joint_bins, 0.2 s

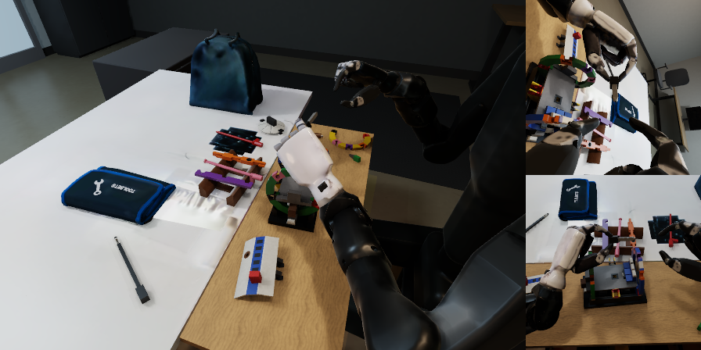R joints -18 -14 4 -39 -36 5 26, 385 -62 268, 50 78 -39, 51 10 85, 30, tips 9 89 177, 9 140 189, -6 89 119, -24 94 123, -44 99 121. L joints -43 41 -69 -13 5 7 58, 438 39 227, 39 -91 -12, 55 13 82, 14, tips -13 105 175, -12 144 177, 3 103 116, 23 104 115, 41 111 118. Camera 312 608 570, 28 -72 -63, -93 -36 0

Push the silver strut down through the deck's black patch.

128 128 127 128 128 128 129 83 128 128 128 128 128 128 128 128 128 128 128 128 128 128 128 136 122 143 131 141 124 115 0 128 128 128 128 128 128 128 128 128 128 128 128 128 128 128
